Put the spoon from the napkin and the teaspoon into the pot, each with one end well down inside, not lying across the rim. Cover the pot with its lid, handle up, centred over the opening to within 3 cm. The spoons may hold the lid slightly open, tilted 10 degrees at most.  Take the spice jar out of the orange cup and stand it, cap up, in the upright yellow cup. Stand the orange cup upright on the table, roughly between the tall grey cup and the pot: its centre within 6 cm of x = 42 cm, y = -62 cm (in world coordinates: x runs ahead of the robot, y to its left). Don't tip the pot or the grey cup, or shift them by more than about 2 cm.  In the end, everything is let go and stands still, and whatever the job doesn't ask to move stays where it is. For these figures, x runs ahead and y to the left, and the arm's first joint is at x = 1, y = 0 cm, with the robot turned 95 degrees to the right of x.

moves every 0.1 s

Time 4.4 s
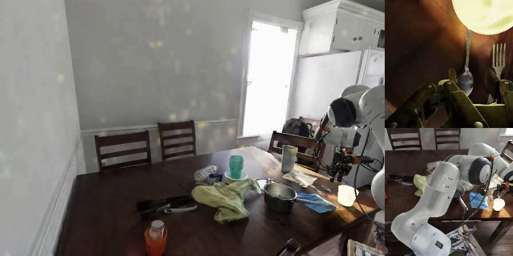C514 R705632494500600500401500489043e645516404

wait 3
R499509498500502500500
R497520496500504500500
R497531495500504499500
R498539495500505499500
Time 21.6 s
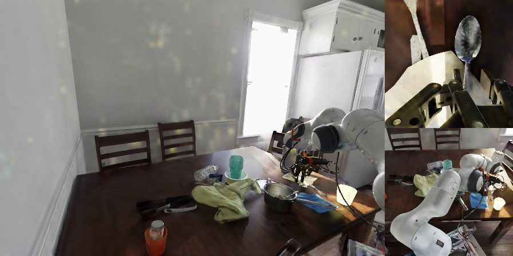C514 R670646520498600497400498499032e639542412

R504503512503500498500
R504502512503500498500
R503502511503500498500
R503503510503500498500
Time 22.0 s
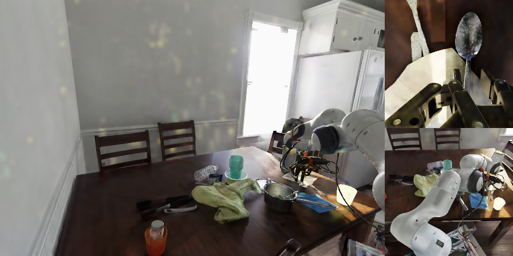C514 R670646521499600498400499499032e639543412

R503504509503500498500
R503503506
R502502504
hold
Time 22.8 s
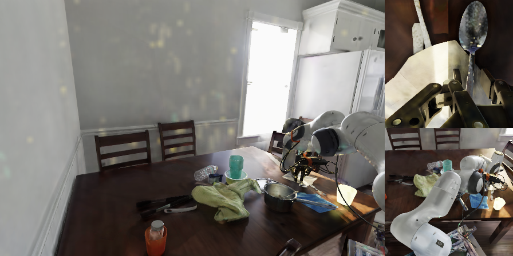C514 R671647523500600500400500498032e640545412

hold
hold
hold
hold
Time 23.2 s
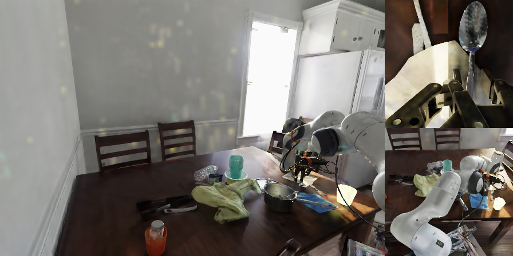C514 R671647523500600500400500499032e640545412

hold
R500499498499500500468
R500499498499500500468
R499499498499500500471
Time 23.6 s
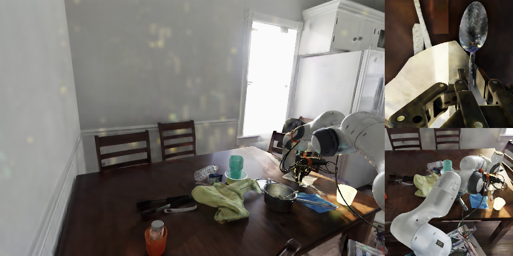C514 R671647523501600500400501499016e640545412

R499499498499500500480
R499499498499500500489
R499499498499500501492
R499497492498500501493
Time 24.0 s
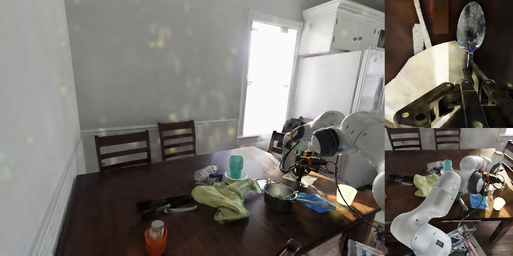C514 R671647523501600500400501499008e640544412

R499496485496500501493
R499495476495500501493
R499494467495500500493
R497489461495501500493
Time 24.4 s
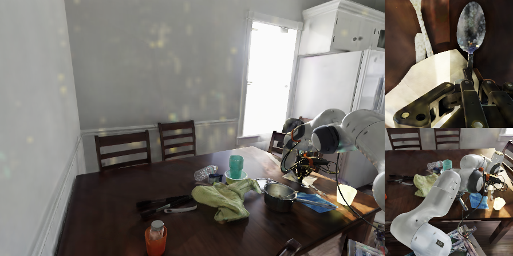C514 R671647519500600497400500500008e639541412

R495484458496501500492
R492465461499503500493
R490447465501506500493
R485432465503510499492
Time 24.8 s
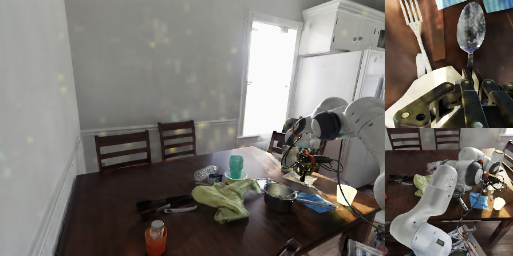C514 R669639513500600496400500504008e635527409

R480424464504514498493
R470428457507523495493
R461435450510530492493
R453452444512536488492
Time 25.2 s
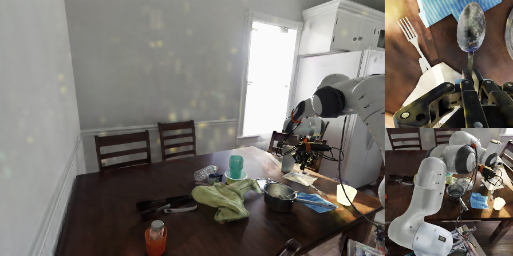C514 R662618507506600503404505527008e625506399

R447465439514540487493
R445480437515542485493
R449490440515541486493
R465495453512531490493
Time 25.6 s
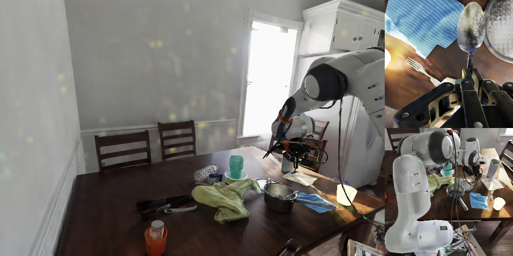C514 R645612493526596510424514563008e608492385

R467497457514532489492
R470496461515535488493
R480494470513528490493
R471495470514531489493
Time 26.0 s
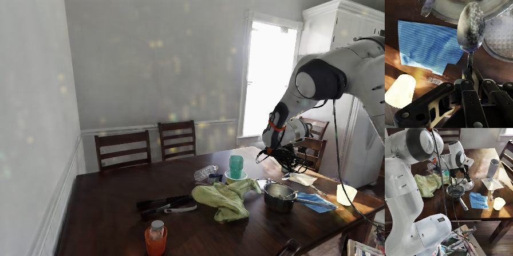C514 R633611482539591510448513585008e594490374

R468495469514535486493
R469495469514537484493
R468495472514535483493
R477495481512528486493
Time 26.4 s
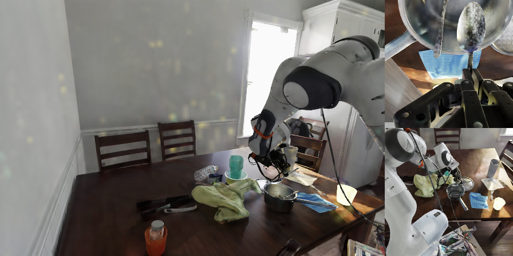C514 R621612470553584505482506598008e581494366

R487493490509522489493
R497492499506514493493
R503491504504508497493
R504491506503505499493
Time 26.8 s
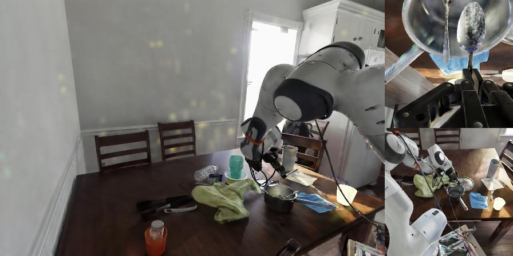C514 R619612468561579502494501600008e575498363

R503492505502503501493
R500493504501503501493
R499494503
R498495503
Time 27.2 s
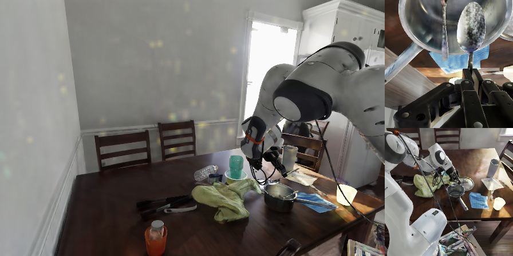C514 R619611468560580502497500600008e574498363

R499497502
hold
hold
hold
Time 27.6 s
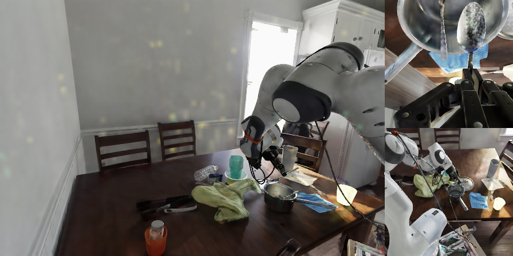C514 R619610469561580502498499600008e574499363

hold
hold
R499510500
R499522500
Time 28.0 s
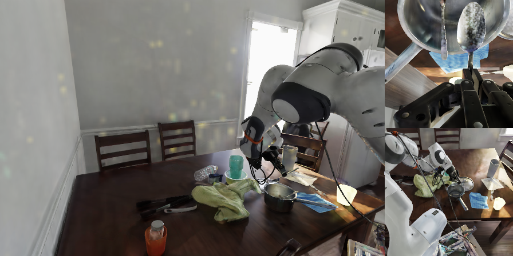C514 R619611469561580501498500600008e573500364

R498535500
R499546501
R501551504
R502551506
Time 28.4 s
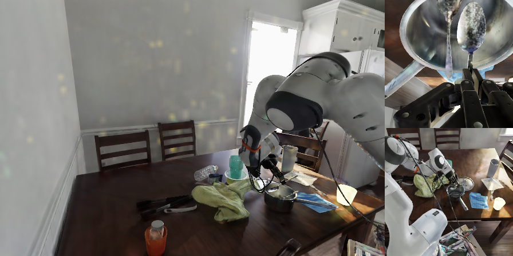C514 R619622467561579500497502600008e571505366

R502544508
R500536508
R499528508503500501493
R498524507503500502493
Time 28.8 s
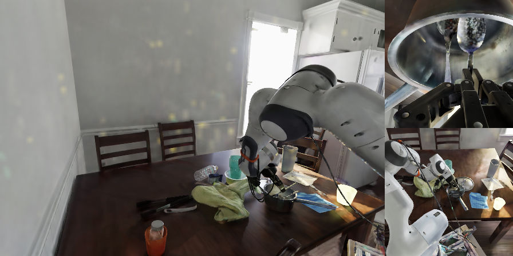C514 R620632467562579500496503600008e568511370

R497517507503501502493
R497512506503501502493
R497508506503501502493
R497506505503501503493
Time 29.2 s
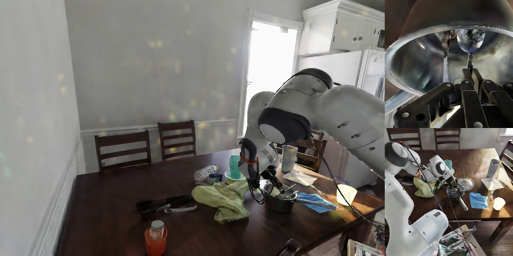C514 R620634468562578500496503600008e568513371

R497506504503501503493
R497506504503501503493
R498505502503501502493
R498503501
